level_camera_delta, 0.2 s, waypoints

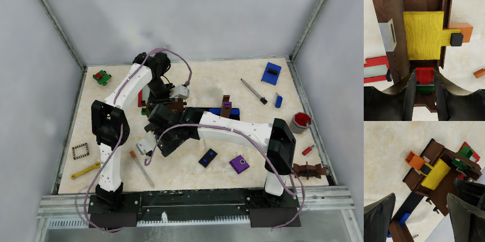R -91 780 413, -47 84 27, -54 -51 67, 75. L -123 821 560, 26 97 -4, -5 -3 -100, 24. Camera 963, -3 86 51, 100 4 0

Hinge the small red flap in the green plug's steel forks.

R499501500499501500500 L499511500501500501476
